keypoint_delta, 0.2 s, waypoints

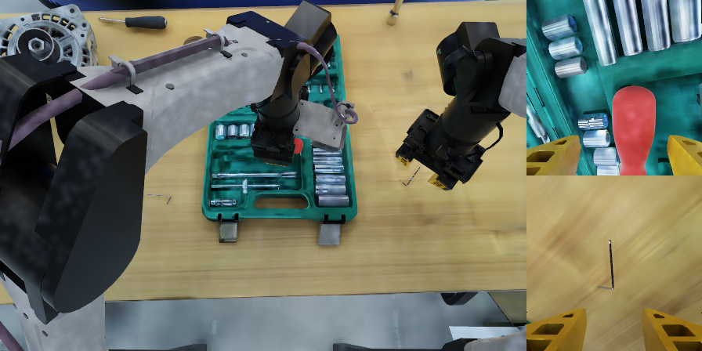R 247 521 235, 3 100 1, 74 -1 -67, 35. L 26 521 297, 11 98 15, -22 17 -96, 57. Camera 578, -1 92 40, 100 1 0

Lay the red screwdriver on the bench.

R501500500503500497496500503 L496520494505493535487509458
